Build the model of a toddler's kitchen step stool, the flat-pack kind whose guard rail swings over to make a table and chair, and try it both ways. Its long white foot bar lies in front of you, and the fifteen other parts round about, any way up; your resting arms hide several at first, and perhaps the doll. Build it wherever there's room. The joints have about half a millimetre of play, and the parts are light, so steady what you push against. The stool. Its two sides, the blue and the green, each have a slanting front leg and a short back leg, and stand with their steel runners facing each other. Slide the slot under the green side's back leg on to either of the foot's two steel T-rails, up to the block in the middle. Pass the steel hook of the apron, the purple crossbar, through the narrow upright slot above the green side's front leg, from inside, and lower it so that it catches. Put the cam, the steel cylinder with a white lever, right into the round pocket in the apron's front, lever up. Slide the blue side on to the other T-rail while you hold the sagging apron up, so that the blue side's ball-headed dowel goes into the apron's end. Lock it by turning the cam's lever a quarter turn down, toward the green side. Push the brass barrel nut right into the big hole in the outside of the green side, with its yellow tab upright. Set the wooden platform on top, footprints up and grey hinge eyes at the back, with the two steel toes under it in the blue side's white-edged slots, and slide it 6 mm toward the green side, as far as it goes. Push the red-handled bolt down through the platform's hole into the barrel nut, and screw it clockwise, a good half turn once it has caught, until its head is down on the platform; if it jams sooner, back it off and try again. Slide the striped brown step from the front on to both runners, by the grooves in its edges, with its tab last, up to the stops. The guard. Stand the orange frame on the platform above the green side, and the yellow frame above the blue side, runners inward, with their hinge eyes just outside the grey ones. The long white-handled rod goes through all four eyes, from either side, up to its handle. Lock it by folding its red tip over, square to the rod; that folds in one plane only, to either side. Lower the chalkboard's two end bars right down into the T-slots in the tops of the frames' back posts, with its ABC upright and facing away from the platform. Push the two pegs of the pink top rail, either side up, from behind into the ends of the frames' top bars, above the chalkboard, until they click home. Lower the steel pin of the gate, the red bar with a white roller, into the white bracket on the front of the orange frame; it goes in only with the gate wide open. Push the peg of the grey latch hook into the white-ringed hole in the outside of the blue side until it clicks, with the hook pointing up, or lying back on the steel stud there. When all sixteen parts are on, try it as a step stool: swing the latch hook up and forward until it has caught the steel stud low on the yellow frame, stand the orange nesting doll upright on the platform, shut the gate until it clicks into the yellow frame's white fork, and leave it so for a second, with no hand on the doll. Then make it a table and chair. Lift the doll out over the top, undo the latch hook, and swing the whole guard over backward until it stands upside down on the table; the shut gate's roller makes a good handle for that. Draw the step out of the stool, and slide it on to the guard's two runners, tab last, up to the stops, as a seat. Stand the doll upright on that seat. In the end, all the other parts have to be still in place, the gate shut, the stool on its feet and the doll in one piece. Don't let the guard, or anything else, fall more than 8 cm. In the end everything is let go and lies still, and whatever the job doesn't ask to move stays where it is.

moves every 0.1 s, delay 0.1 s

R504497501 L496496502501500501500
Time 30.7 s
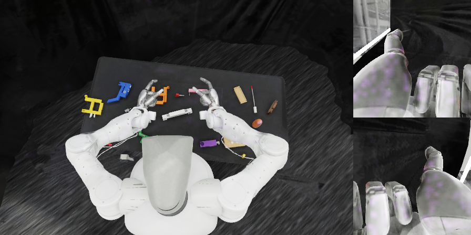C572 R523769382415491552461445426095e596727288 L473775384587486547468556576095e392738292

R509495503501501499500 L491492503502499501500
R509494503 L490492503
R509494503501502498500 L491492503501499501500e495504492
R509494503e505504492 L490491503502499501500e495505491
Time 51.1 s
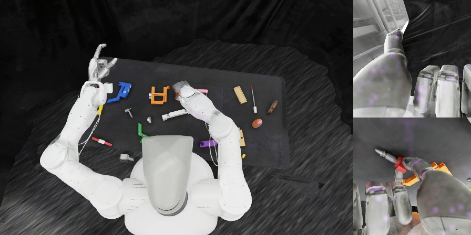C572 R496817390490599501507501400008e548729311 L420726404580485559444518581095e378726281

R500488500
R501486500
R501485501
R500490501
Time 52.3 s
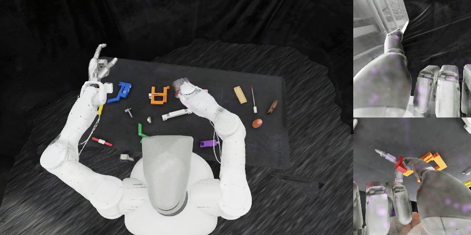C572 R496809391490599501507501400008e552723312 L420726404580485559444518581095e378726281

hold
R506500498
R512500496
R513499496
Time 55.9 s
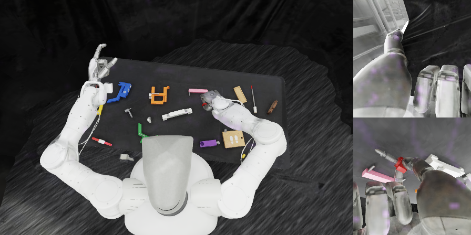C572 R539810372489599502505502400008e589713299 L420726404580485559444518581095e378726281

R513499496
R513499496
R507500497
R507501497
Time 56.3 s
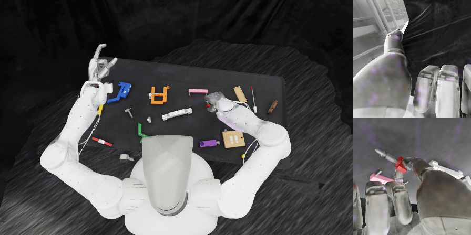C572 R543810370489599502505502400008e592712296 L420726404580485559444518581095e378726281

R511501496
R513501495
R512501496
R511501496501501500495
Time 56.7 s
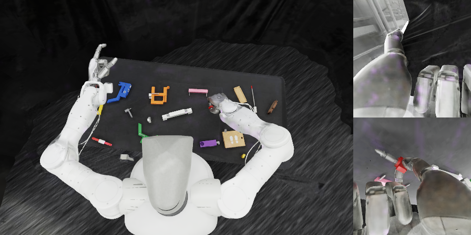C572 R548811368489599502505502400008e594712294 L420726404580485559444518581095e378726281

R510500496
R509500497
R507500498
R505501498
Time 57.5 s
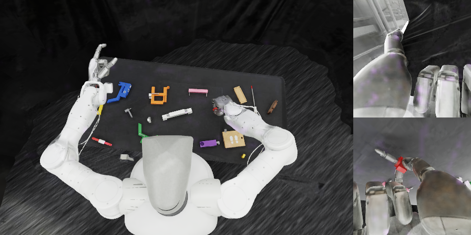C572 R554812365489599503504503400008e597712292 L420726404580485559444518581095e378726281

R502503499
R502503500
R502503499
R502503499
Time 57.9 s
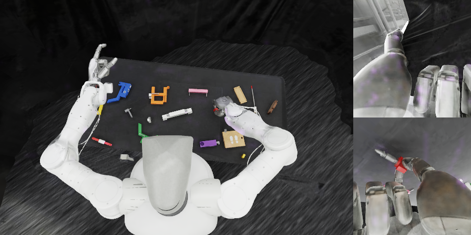C572 R555814365489599503504503400008e597713291 L420726404580485559444518581095e378726281

R502503499
R501502500
R500502500
R500503500
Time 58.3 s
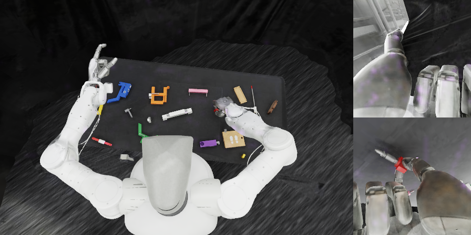C572 R556815364490599503504503400008e597713291 L420726404580485559444518581095e378726281

R500503500
R499503500
R499504500
R499503500
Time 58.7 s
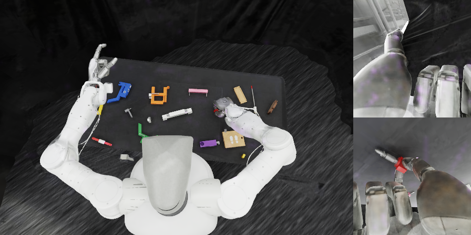C572 R556816364490599503504503400008e596714292 L420726404580485559444518581095e378726281

R500502500
R500502501
hold
hold
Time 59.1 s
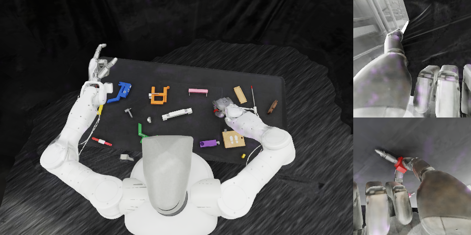C572 R556817365490599503504503400008e596715292 L420726404580485559444518581095e378726281

hold
hold
R499500499500500500514
R499500499500500500509
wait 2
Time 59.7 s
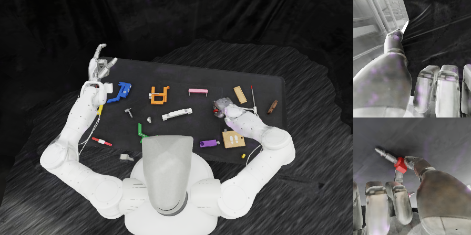C572 R555817364489599503504503400013e596715292 L420726404580485559444518581095e378726281

hold
hold
R503498500500500500518
R505497499500500500518
R503497499500500500510
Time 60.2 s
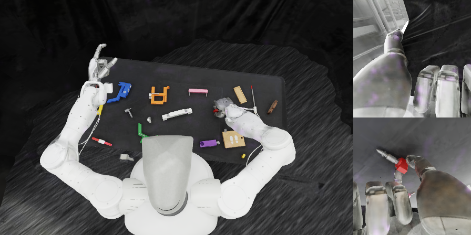C572 R556817364489599503504503400024e596715292 L420726404580485559444518581095e378726281

hold
hold
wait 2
R500497500
R501493500
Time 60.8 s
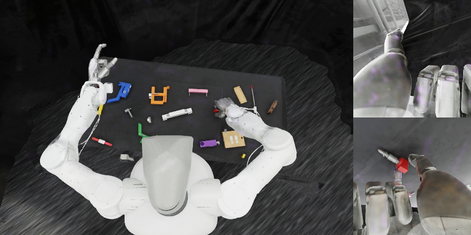C572 R556816364489599503504503400029e597714291 L420726404580485559444518581095e378726281

R501489501
R501487500
R501486500
R501492500
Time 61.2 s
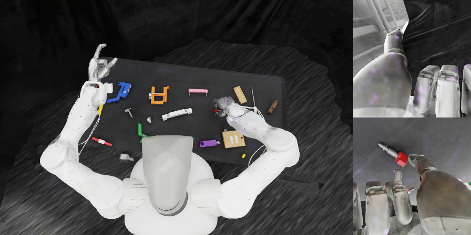C572 R557812364489599503504503400029e598712290 L420726404580485559444518581095e378726281

R496494500
R491492499500499499500
R489490499500498498500
R492493500
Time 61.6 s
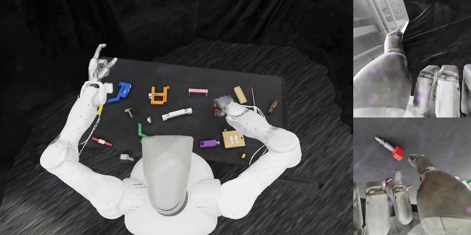C572 R554808364490600503505503400029e599710290 L420726404580485559444518581095e378726281

R490497499500499499500
R487499499501499498500
R485499499
R486498499500498498500
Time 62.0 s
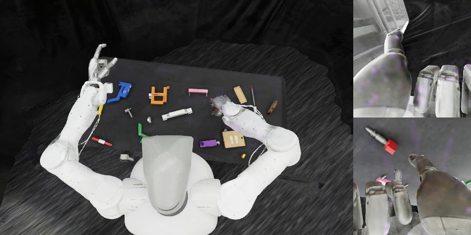C572 R550807363493600503507504400029e598709291 L420726404580485559444518581095e378726281

R486498499
R485499499500499498500
R487499498
R487499499500498499508
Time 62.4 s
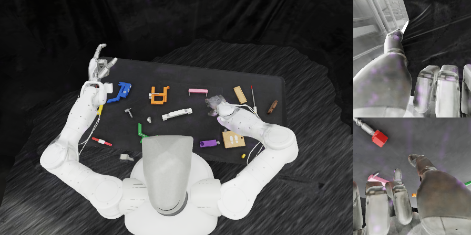C572 R544807363496600503509503400029e595708293 L420726404580485559444518581095e378726281

R486500499500498498508
R485499499501498498505
R485499499501498498500
R486500499
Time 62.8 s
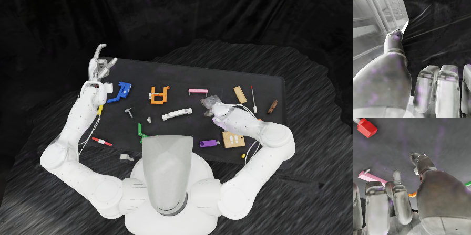C572 R538807362498600503512503401036e593708296 L420726404580485559444518581095e378726281

R485500498500499498500
R485500498
R488499499500499499500
R488499499500498498505
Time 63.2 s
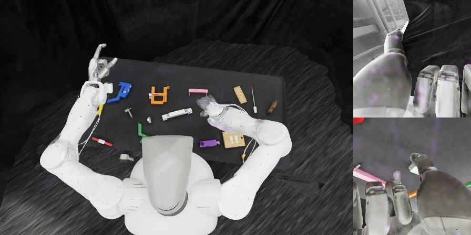C572 R533806362501600503513503401036e590709298 L420726404580485559444518581095e378726281

R486500499500498498505
R485500498
R486500498500499498500
R486500498
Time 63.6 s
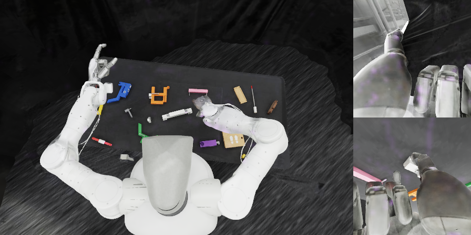C572 R527806362503600503515503401040e587709301 L420726404580485559444518581095e378726281

R485499499500498498500
R485500498
R488499499500499499500
R488500499500499498500
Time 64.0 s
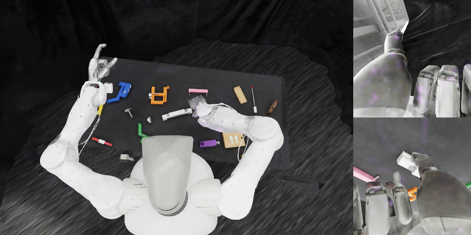C572 R521806361506600503518502402040e583709303 L420726404580485559444518581095e378726281

R487500499
R485500498500498499500
R486500498500498498500e486496507
R486500498e485496508
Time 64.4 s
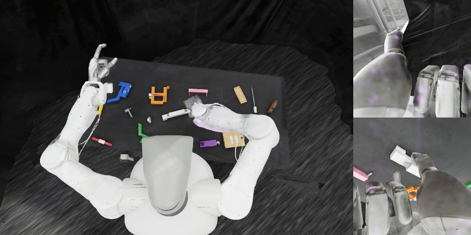C572 R516806361508600503520502402040e579709306 L420726404580485559444518581095e378726281

R485499499501499498500
R485500499500498498500
R488500499
R489500498500499499500
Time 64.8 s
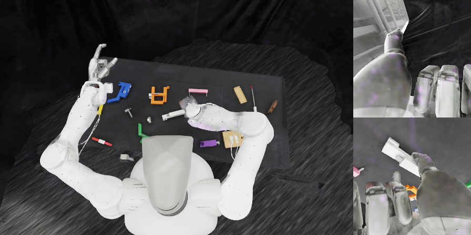C572 R510806360511599504522501402040e574708308 L420726404580485559444518581095e378726281

R489500498500499498500
R489500499
R490500499500499499500
R491500499
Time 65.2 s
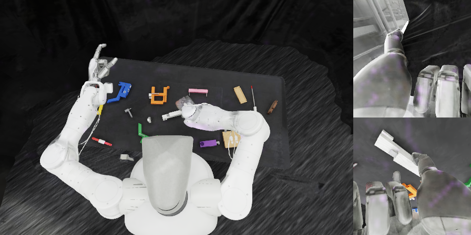C572 R505806360513599504523501403040e570709310 L420726404580485559444518581095e378726281

R492500499500499499500e489495504
R493500499e489494504
R493499500
R494500500500500499500
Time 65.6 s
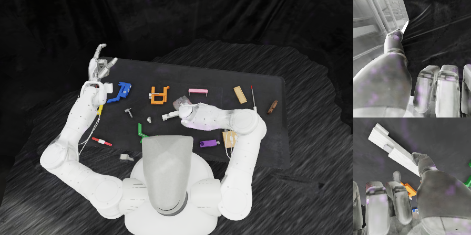C572 R502806360514599504525501403040e567707311 L420726404580485559444518581095e378726281

R495500499
R495500499
R495500499500499499500
R496500499e491494502
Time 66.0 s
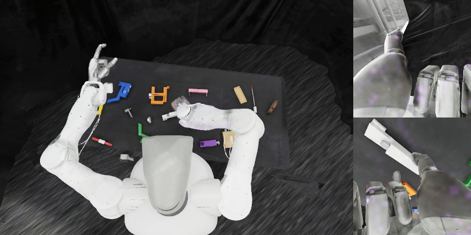C572 R500806360515599504525500403040e565707312 L420726404580485559444518581095e378726281

R498500500e492493502
R497499500
R496500500
R496500500
